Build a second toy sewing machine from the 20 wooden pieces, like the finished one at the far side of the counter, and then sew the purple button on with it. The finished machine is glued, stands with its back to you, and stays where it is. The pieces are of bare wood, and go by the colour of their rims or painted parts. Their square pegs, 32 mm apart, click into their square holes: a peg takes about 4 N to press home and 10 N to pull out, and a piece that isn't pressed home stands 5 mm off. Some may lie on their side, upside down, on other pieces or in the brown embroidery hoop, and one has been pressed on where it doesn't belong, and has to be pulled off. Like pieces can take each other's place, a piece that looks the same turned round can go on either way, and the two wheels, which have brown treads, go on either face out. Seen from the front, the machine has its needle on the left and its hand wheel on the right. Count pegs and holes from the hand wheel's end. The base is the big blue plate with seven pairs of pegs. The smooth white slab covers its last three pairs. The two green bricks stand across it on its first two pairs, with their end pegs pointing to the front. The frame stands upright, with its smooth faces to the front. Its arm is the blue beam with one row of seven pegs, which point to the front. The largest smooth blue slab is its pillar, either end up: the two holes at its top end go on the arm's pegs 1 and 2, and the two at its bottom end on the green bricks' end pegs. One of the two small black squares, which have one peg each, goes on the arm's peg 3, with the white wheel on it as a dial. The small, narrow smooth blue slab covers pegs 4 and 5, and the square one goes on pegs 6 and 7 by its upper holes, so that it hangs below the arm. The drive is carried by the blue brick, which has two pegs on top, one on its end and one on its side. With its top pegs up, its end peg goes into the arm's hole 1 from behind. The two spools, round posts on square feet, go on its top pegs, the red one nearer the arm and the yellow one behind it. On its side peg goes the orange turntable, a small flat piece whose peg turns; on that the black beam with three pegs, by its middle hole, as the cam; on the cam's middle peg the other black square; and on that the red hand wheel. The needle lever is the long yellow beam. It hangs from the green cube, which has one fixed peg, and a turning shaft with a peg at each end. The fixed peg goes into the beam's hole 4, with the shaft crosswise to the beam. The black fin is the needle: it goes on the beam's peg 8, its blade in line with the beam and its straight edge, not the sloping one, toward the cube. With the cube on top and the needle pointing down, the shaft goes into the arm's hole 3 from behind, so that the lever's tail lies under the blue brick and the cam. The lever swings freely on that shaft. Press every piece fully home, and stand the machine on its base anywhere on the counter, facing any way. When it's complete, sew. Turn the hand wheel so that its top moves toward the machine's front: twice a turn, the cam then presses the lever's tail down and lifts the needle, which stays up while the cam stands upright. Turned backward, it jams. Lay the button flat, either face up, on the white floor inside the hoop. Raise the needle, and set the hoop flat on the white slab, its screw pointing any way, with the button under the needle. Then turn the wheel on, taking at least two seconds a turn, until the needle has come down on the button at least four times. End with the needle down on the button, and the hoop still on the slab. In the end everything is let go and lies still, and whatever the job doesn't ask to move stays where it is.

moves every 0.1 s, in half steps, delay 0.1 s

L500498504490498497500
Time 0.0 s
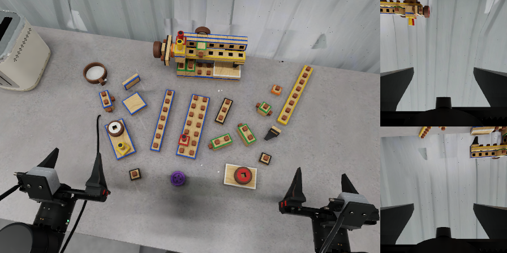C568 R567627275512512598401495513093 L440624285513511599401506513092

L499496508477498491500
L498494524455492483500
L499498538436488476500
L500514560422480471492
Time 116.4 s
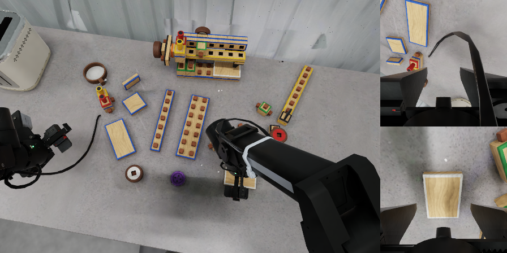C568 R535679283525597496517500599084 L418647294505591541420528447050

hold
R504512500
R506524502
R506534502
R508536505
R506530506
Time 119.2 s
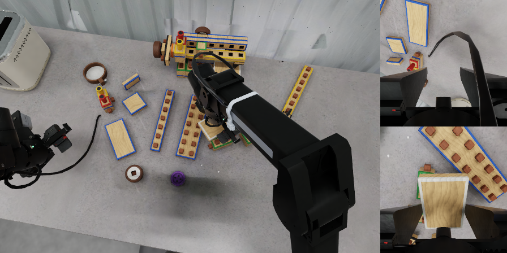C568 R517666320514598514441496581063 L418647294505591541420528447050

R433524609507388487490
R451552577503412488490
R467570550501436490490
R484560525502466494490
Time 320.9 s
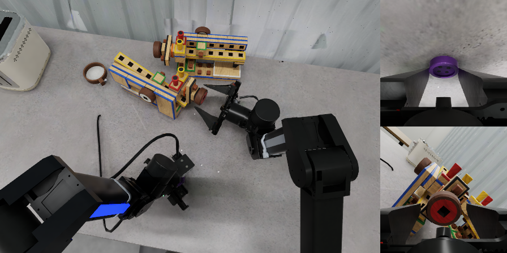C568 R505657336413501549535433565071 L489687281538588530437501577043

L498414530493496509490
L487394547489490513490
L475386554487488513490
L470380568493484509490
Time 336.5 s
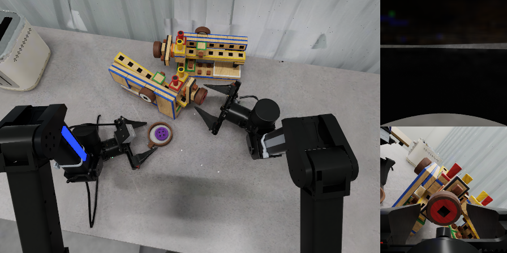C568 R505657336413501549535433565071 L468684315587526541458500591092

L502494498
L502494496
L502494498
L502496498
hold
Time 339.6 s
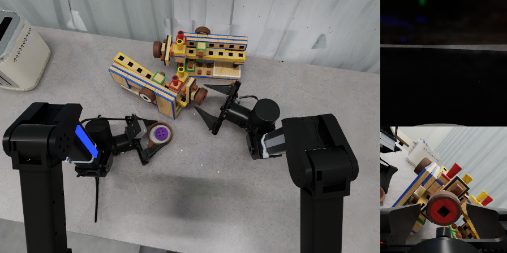C568 R505657336413501549535433565071 L476684318588527539459502591080

L456456531506478496490
L441464542508472495490
L431472547506468498490
L429472549506470498490
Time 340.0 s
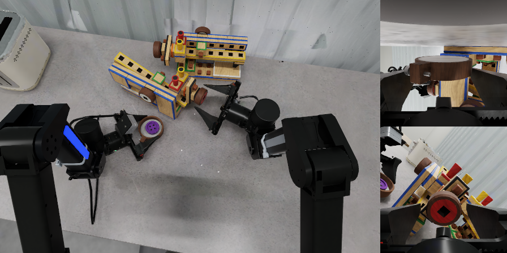C568 R505657336413501549535433565071 L467680323581527551446502584080

L431472551508470497490
L433472551508470497490
L433472551508470497490
L431472551506470496490
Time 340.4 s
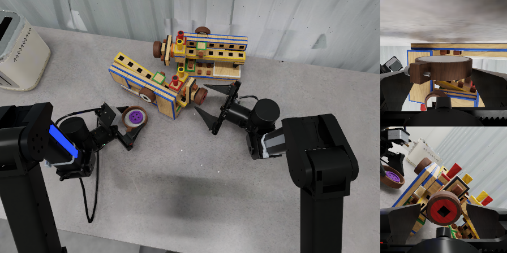C568 R505657336413501549535433565071 L454678331569527567430501571080

L435472552506470498490
L437472554506470498490
L455474553508474497490
L467476550508478497490
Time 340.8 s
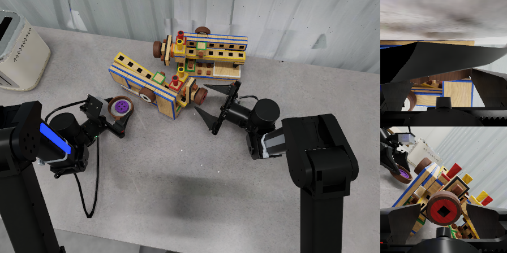C568 R505657336413501549535433565071 L442676340554527580417501556080

L488480537506488498490
L502484526504496498490
L507488514
L505486508
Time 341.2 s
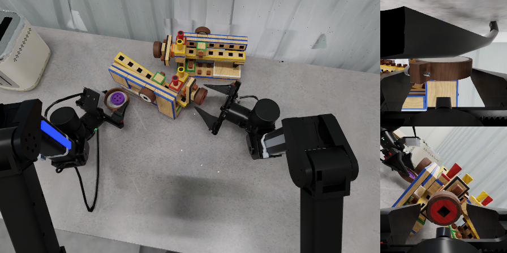C568 R505657336413501549535433565071 L440676346547527584413501549080

L502486504506502498490
L502486504506502498490
L502484504506502498490
L502482504508502499490
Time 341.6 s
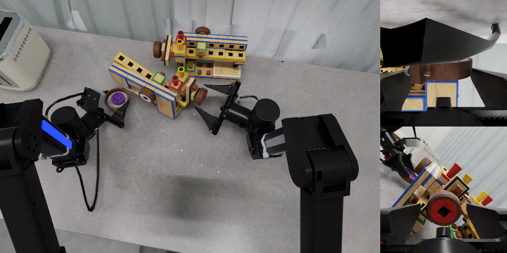C568 R505657336413501549535433565071 L440676346547527584413501549080

L502486504506502500490
L502490502
L502494500
L502496500
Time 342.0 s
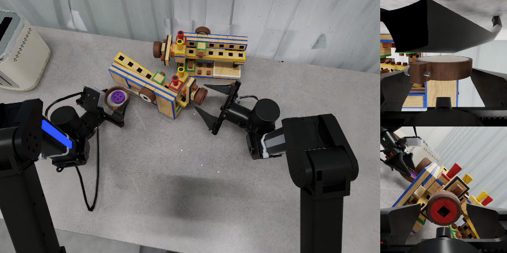C568 R505657336413501549535433565071 L440675347548525584413500549080

hold
hold
L505498508500504500490
L511500515500510500490
L518504527498508500490
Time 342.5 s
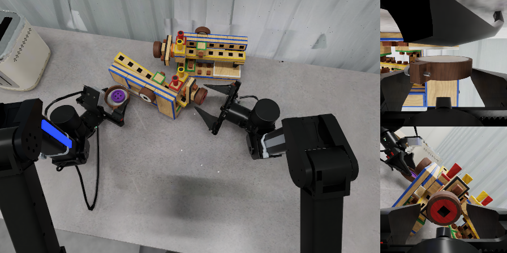C568 R505657336413501549535433565071 L440673348549524584414500551080

L522512531
L524516532
L522514535
L516512533
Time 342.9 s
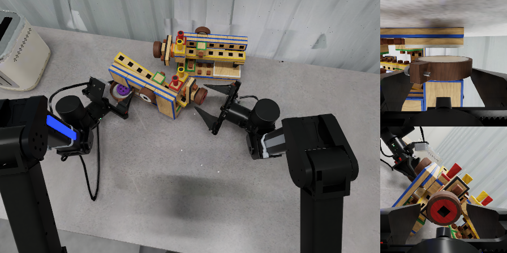C568 R505657336413501549535433565071 L445673354552523582416500554080

L516514531
L512516525
L509516521
L507516518
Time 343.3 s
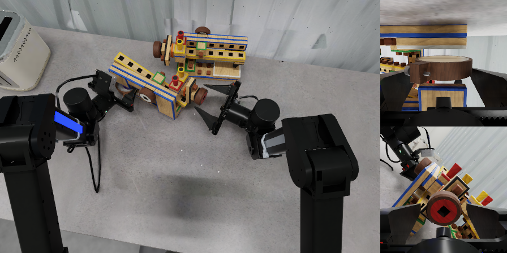C568 R505657336413501549535433565071 L448673360552524582416500554080

L505518514
L503520510
L502520506
L500520504
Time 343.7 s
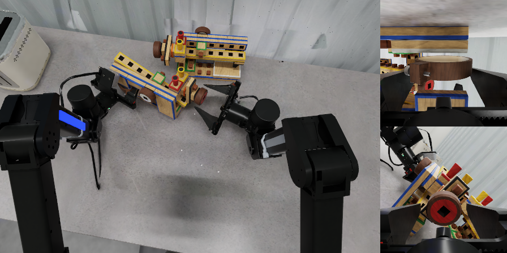C568 R505657336413501549535433565071 L449674362552524582416500554080

L500520502
L498516502
L498512500
L498508500
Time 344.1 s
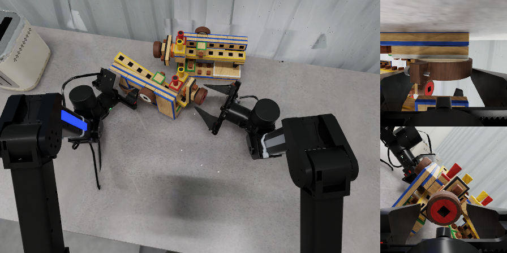C568 R505657336413501549535433565071 L450676363552524582416500554080

L498508500
L498510500
L498510500
L498508500
L498504500
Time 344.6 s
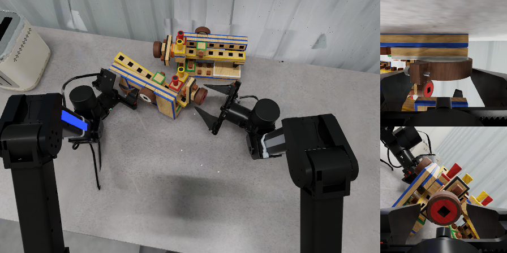C568 R505657336413501549535433565071 L449676363552525582415500553080

L500504500
L500504500
L500504500
L500504498
L500504498
L500504498
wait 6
L500502500500500500514
L498502500500500500514
L487496485500500500512
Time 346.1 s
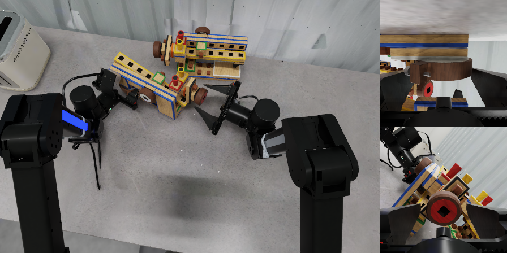C568 R505657336413501549535433565071 L449676363552524582415500553085

L476490470
L466482436480492499500
L458464417464486500500
L444448406448478503500
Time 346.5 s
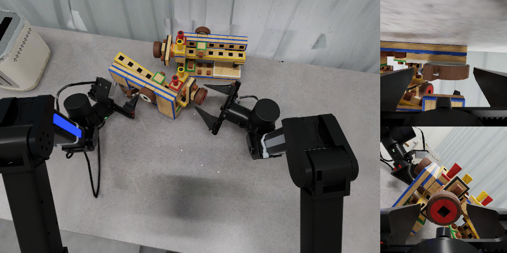C568 R505657336413501549535433565071 L444677350547538580413509548092

L433446398440472506500
L422426405447472510500
L416414411455472511500
L420398417467474510500
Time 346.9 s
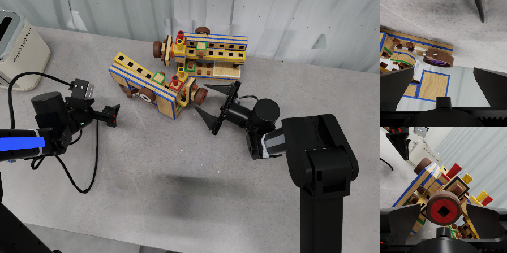C568 R505657336413501549535433565071 L432666334534563570406518529092

L424392419473476512500
L434386416479478511500
L442386412481478511500
L465424394475478512500
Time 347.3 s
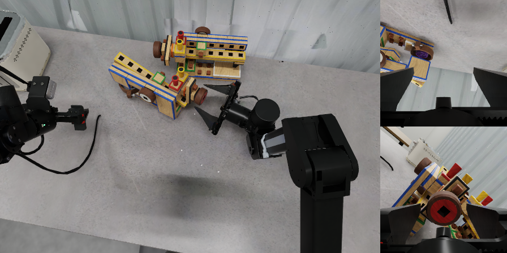C568 R505657336413501549535433565071 L418646318518577562402516509092

L482458381469478510500
L503510398468484508500
L513540425472488506500
L515540459484494503500
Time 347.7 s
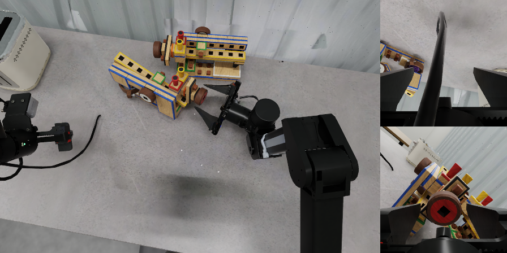C568 R505657336413501549535433565071 L416642298507589546401510495092

L509520481494496502500
hold
L499488510506500502500
L497484514508500501500
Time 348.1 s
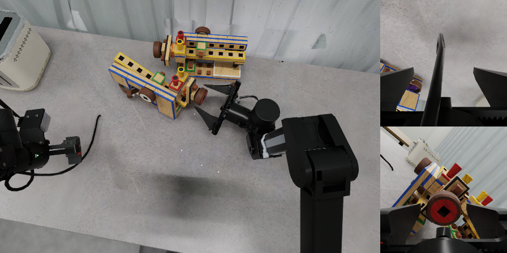C568 R505657336413501549535433565071 L418649292505593537401509491092

L497484514508502501500
L497484514508500501500
L497482514508502501500
L499486510508502501500
L500492506
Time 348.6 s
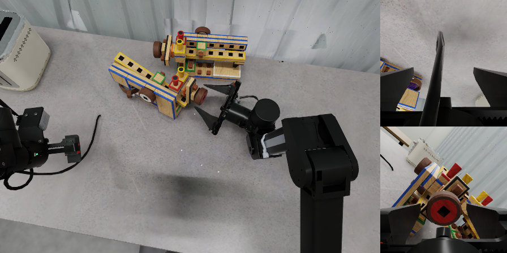C568 R505657336413501549535433565071 L418648293505592539401509492092

L500496502
hold
hold
hold
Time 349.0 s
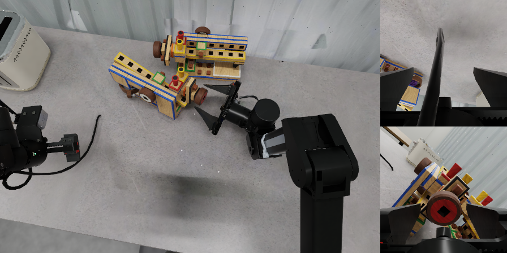C568 R505657336413501549535433565071 L418647294505591541401509492092

hold
R502502502500500500491
R502504504502500500491
R502504504502500500460
R502502502500500500460
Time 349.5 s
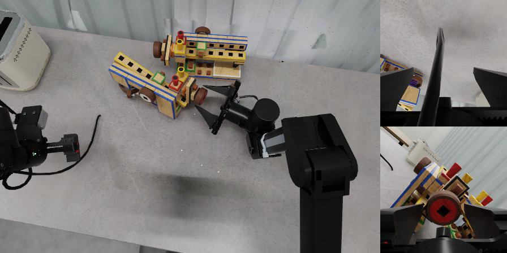C568 R505657336413501549535433565057 L418647294505591541401509493092

R502500500500500500460
R502500500500500500460
R502500500500500500460
hold
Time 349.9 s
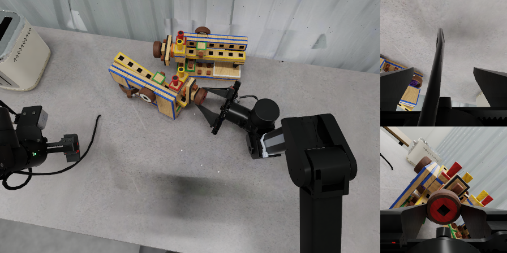C568 R505657336413501549535433565051 L418647294505591541401509493092

R500500500525500486490
R498500500548500473490
R498500500583500452490
R498502498604500441490
R496502498614500434490
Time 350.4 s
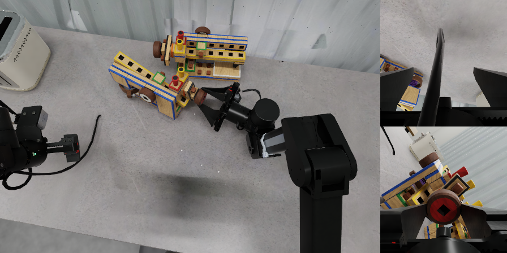C568 R505657336413501549520410538051 L418647294505591541401509493092

R496502498618500432490
R498502500618500432490
R500502500618500432490
R498502500618500432490
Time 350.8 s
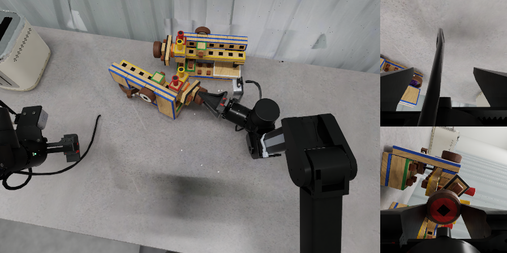C568 R505658336413501549482407468051 L418647294505591541401509493092

R498502500618502432490
R498502500616502432490
R500502500616502432490
R500502502616502432490
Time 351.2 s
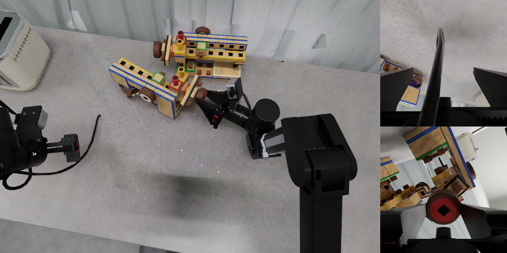C568 R505658337413500549454464419051 L418647294505591541401509493092

R500502502618502432490
R498502500618502432490
R498502502618502432490
R500500502616502432490
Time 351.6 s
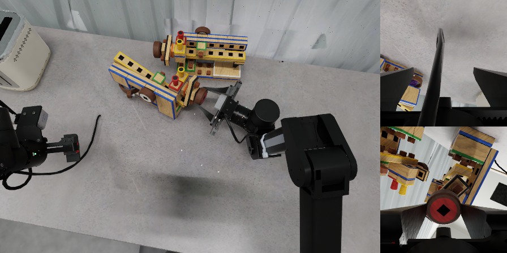C568 R505657337413500549456545422051 L418647294505591541401509493092

R500500502616502434490
R500500502616502434490
R498500500616502434490
R498500500616502434490
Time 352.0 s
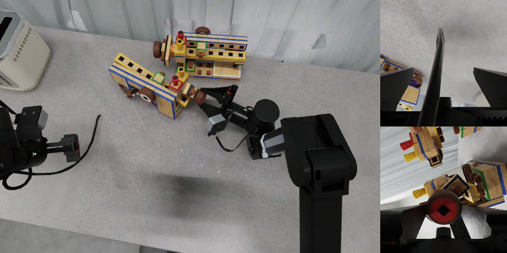C568 R505657337413499549486596477051 L418647294505591541401509493092

R498500500616502434490
R498500500600502443490
R498500500585502452490
R500500500550500471490
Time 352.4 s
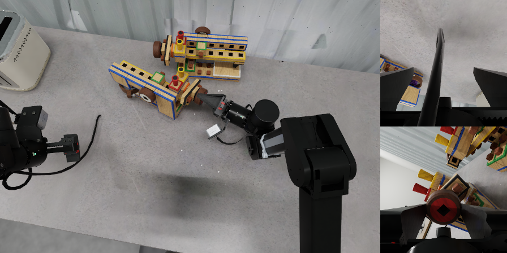C568 R505657336413499549522588541051 L418647294505591541401509493092

R498500502521500487490
R498500500
hold
hold
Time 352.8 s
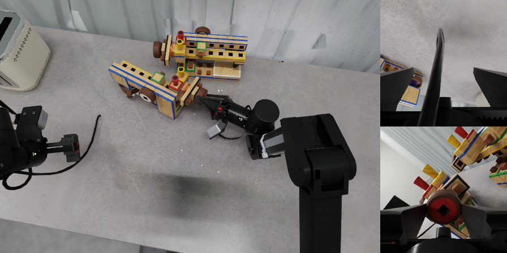C568 R505657336412500548530578555051 L418647294505591541401509493092

R498500500498500500521
R500500500500500500521
R502500500458500525518
R502498500413502548500
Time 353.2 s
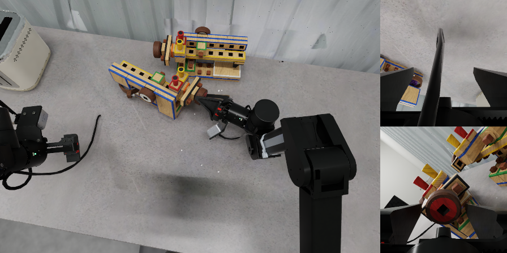C568 R505657336412500548528581552069 L418647294505591541401509493092

R500498500386500564500
R500498500380500568500
R500500500378500568500
R500500500378500568500
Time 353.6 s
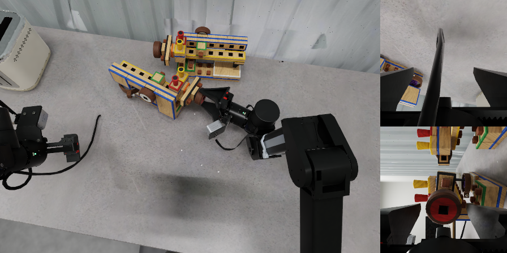C568 R505657336413500549495600491071 L418647294505591541401509493092

R500500500378500570500
R500500500378500570500
R500500500380500570500
R500500500380500568500
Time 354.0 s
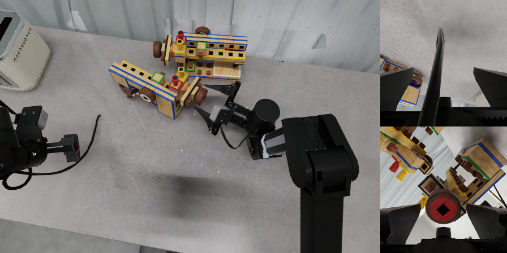C568 R505657336413501549460558429071 L418647294505591541401509493092

R500500500380500568500
R500500500380500570500
R498498500380500570500
R498498500380500570500
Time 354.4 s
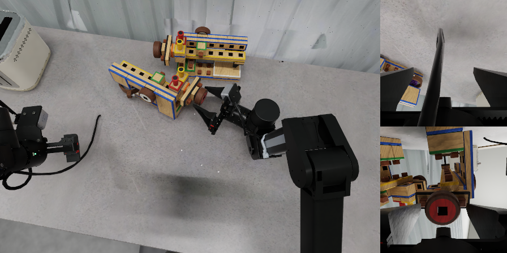C568 R505658336413501549452478415071 L418647294505591541401509493092

R500500500380500568500
R500500500380500568500
R500500500382500568500
R500498500382500568500
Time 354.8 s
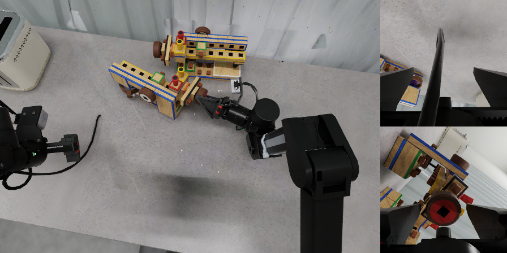C568 R505658336413502549476412460071 L418647294505591541401509493092

R500496500382500570500
R500498500382500570500
R500498500384500568500
R500498500384500568500
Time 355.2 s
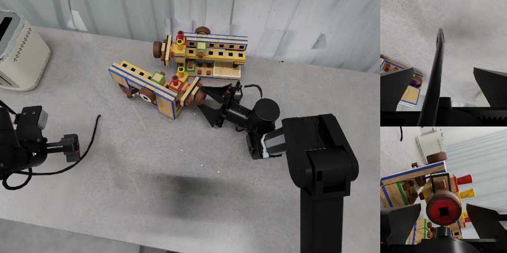C568 R505657336413501549516406531071 L418647294505591541401509493092

R500498500427500543500
R500500500467500520500
R500500500492500507500
hold
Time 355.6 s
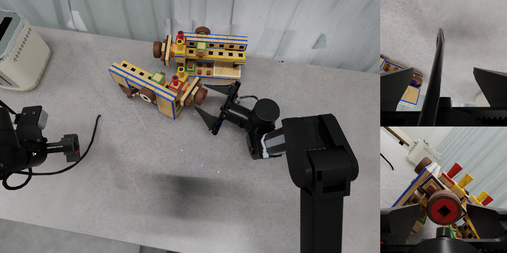C568 R505657336413501549535433565071 L418647294505591541401509493092

hold
hold
hold
hold
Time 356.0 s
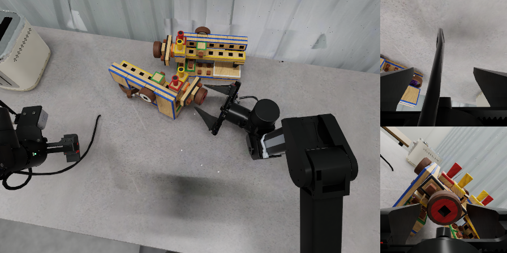C568 R505657336413501549536433565071 L418647294505591541401509493092

hold
hold
R500500502502500500491
R500502504502500500491
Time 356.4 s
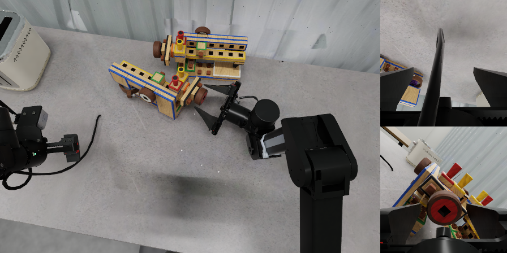C568 R505657336413500549536433565069 L418647294505591541401509493092

R502502504500500500460
R502502502500500500460
R502500500500500500460
R502500500500500500460
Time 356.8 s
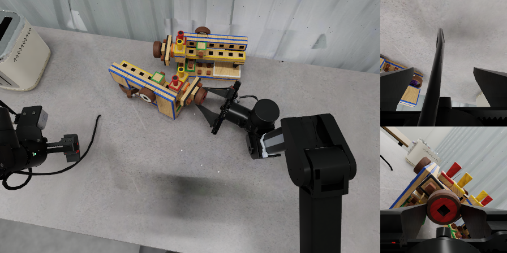C568 R505657336413500549536433565051 L418647294505591541401509493092

R502500500500500500460
hold
R500500500525500484490
R498500500552500470490
R498502498585500452490
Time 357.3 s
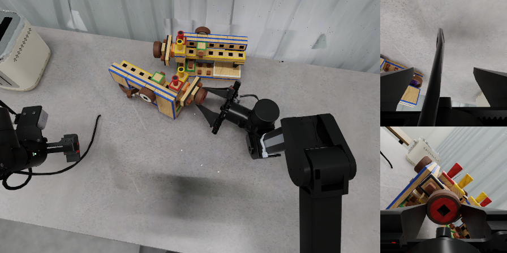C568 R505657336413500549533426559051 L418647294505591541401509493092

R498502498606500439490
R496502498620500432490
R496502498624500430490
R498502498623500428490
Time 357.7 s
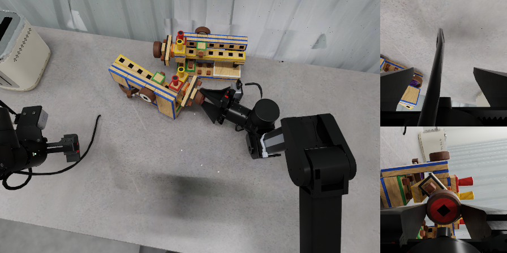C568 R505657336413500549501400502051 L418647294505591541401509493092

R498502500623500428490
R498502500621500428490
R498502500622500430490
R498504500622502430490
